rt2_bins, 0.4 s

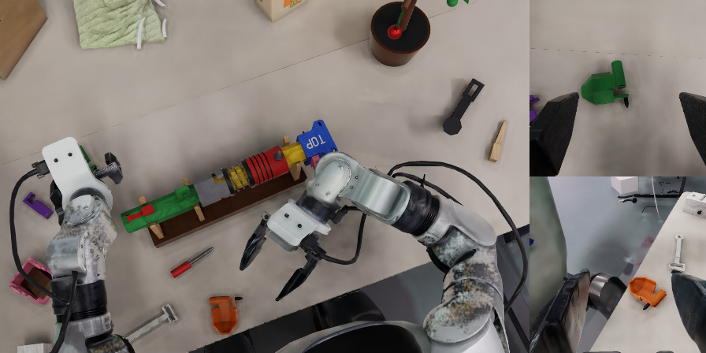R 165 30 139, -51 79 -34, 85 51 -8, 57. L 422 229 83, 74 4 -68, 9 -100 3, 71. Camera 66 65 940, 28 -10 -96, -33 -94 0

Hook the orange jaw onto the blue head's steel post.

0 128 138 115 112 107 158 69 122 134 92 117 123 146 24
